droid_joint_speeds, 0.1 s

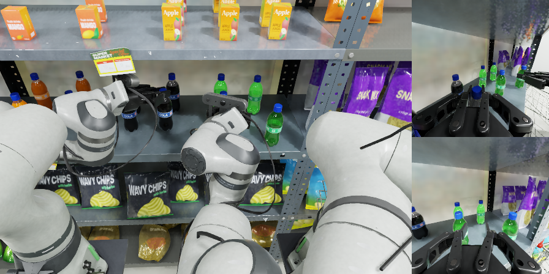R joints -36 -93 122 -156 43 171 79, 447 -133 154, 88 -43 -19, -43 -90 0, 50. L joints -102 -87 117 -152 30 204 77, 529 103 172, 60 -78 -18, -79 -61 1, 27. Camera -328 13 690, 76 -5 -64, -5 -100 2

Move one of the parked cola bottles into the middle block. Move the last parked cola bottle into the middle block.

[0.13, 0.00, 0.08, -0.14, -0.02, -0.22, 0.13, 0.43, -0.20, -0.01, -0.03, 0.10, -0.05, 0.11, -0.02, 1.00]
